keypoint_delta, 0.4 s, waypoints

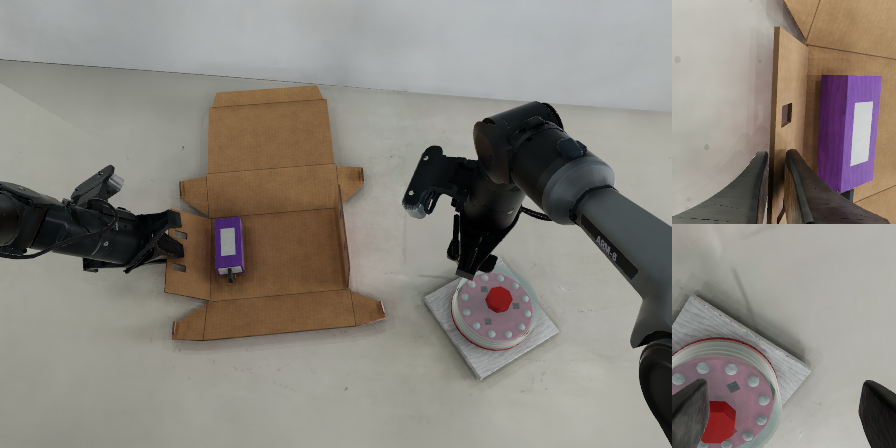R 179 599 342, 9 99 12, 42 -14 90, 79. L -228 673 359, 51 82 25, 83 -55 11, 8. Camera 713, 0 86 51, 100 0 0

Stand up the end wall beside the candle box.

R525506495574495475430508514 L519483502477516499488504500
